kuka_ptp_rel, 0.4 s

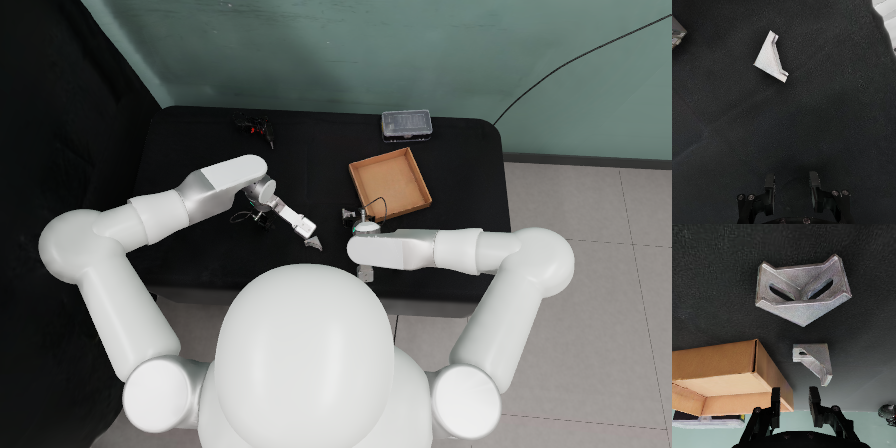R joints 90 30 -119 -105 -51 0 56, 467 -76 72, 56 7 -82, -13 99 0, 27. L joints -101 37 120 -91 -16 19 -61, 440 157 104, 5 -5 -100, -86 51 -7, 33. Camera 38 -37 1153, 35 2 -94, 4 -100 -1

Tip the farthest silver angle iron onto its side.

R: PTP_REL {A1 -1.28, A2 -3.75, A3 0.71, A4 2.02, A5 0.23, A6 1.46, A7 1.60}
R: GRIP(27.7)
L: PTP_REL {A1 -0.79, A2 1.00, A3 1.92, A4 2.97, A5 -3.54, A6 -3.23, A7 1.10}
L: GRIP(33.7)
